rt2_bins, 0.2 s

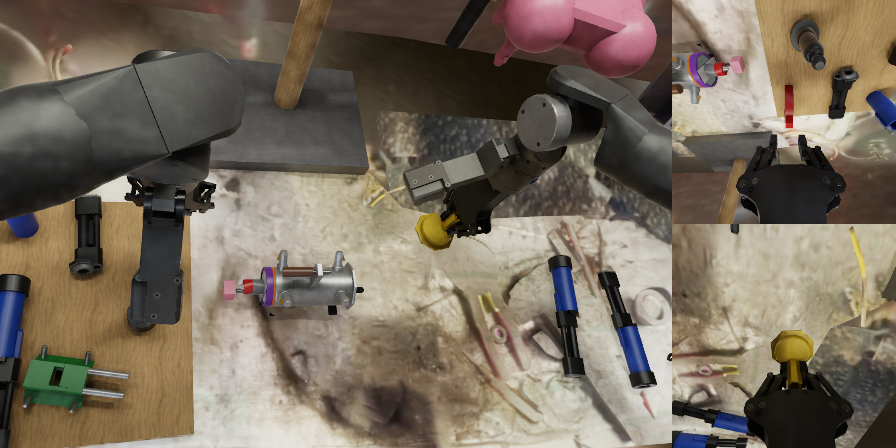R 483 -216 62, 2 1 -100, 98 19 2, 17. L 460 186 134, 26 -3 -97, 10 100 0, 29. Camera 154 193 707, 43 -30 -85, -11 -95 28

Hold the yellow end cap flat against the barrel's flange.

0 129 130 126 128 127 172 255 128 128 128 128 128 128 151
